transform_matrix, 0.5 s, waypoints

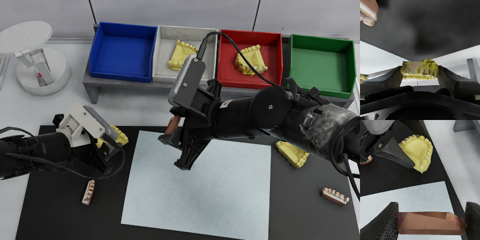R 312 16 182, 30 66 -69, 93 -37 5, 51. L 352 158 58, 49 -52 -70, 72 69 -2, 60. Camera 1 -1 770, 48 0 -88, -2 -100 -1
right matrix: 0.225 0.927 0.299 0.312 0.651 -0.372 0.662 0.016 0.725 0.046 -0.687 0.182; gripper: 0.051
left matrix: -0.494 0.720 0.487 0.352 0.496 0.693 -0.522 0.158 -0.714 -0.017 -0.700 0.058; gripper: 0.060

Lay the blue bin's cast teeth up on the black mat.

right matrix: 0.297 0.880 0.371 0.323 0.624 -0.473 0.622 0.042 0.723 0.047 -0.689 0.158; gripper: 0.040
left matrix: -0.510 0.710 0.486 0.349 0.497 0.704 -0.508 0.162 -0.702 -0.017 -0.712 0.023; gripper: 0.049
